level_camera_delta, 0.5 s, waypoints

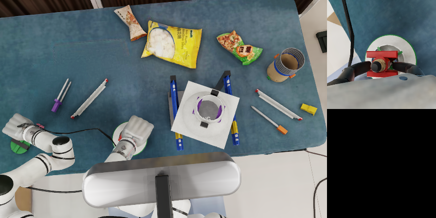R -124 977 129, -41 91 -8, 42 27 87, 37, tips 1 97 122, -13 130 147, -18 69 92, -34 75 80, -50 77 69. L -498 1056 172, 9 99 15, -88 1 48, 30, tips -1 97 120, 17 124 146, 21 69 88, 37 74 78, 53 78 69. Camera 1119, 0 97 23, 100 0 0

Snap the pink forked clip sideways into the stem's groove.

R516476503501499500545t498489511i501518500 L500509501500500500510t500500500i500502500m500500500
